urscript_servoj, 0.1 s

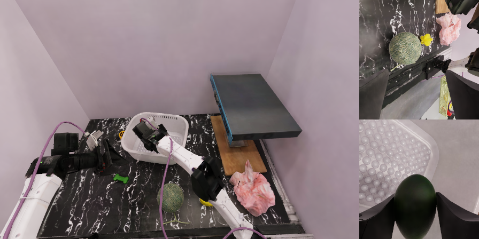R joints 48 141 135 -51 41 9, 462 31 138, 76 -14 -63, 21 -87 45, 52. L joints 2 68 70 -57 46 -24, 251 187 269, 44 -69 -58, 0 -65 76, 79. Camera -68 -53 856, 69 0 -73, -3 -100 -3
servoj([0.8320, 2.4523, 2.3589, -0.8876, 0.7156, 0.1648]) # right
rq_move(101) # right
servoj([0.0416, 1.1883, 1.2231, -0.9998, 0.7964, -0.4158]) # left
rq_move(22) # left

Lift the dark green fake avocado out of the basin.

servoj([0.8271, 2.4127, 2.3725, -0.9394, 0.7605, 0.1982]) # right
rq_move(220) # right
rq_move(20) # left
